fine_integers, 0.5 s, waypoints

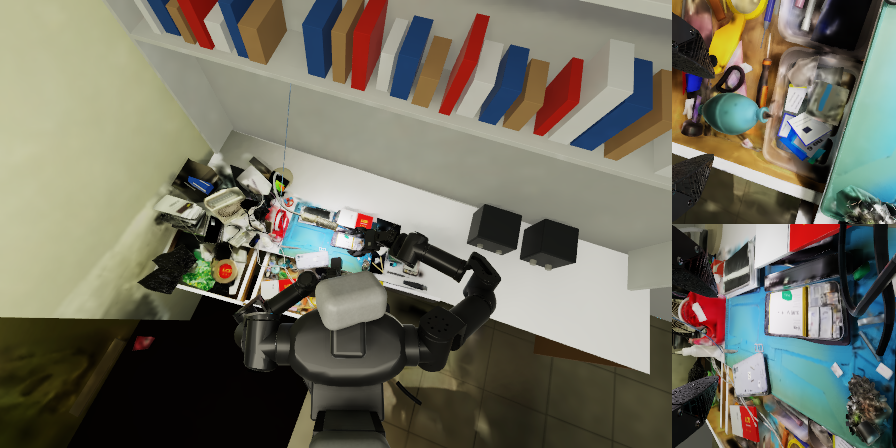R 404 -22 121, 12 74 -67, -99 16 1, 79. L 159 -8 17, -17 -25 -95, 0 -97 25, 75. Camera 53 19 1369, 33 1 -94, 1 -100 -1
40364,-2176,12068,-15607,18393,7040,7868,15871,-834,1705,28777,-265,-2490,7501

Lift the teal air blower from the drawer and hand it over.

40369,-2178,12072,-15589,18403,7021,7772,14453,-2483,-5107,29577,-432,-2607,7552
